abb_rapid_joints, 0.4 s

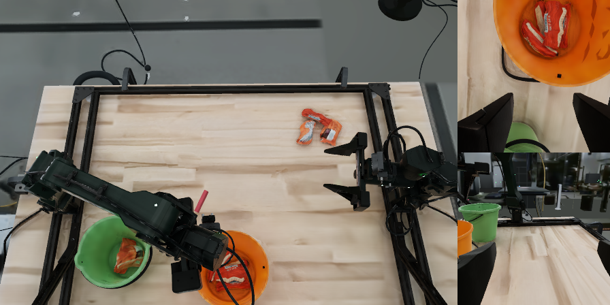R joints -2 0 2 -1 3 -3, 24 -217 205, 10 99 1, 99 -10 3, 80. L joints -24 112 112 -83 -2 -33, -161 99 209, -4 -15 -99, -99 -13 6, 45. Camera -288 21 1040, 39 0 -92, -1 -100 0
T_ROB_R: MoveAbsJ [-2.4,0.0,1.7,-0.9,3.2,-2.7], vmax, fine, tool0;
T_ROB_R: g_MoveTo 79.8;
T_ROB_L: MoveAbsJ [-24.1,111.6,112.4,-82.9,-1.6,-32.9], vmax, fine, tool0;
T_ROB_L: g_MoveTo 44.7;

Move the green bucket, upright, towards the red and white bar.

T_ROB_L: MoveAbsJ [-25.0,94.4,92.5,-77.4,-2.6,-34.1], vmax, fine, tool0;
T_ROB_L: g_MoveTo 45.1;
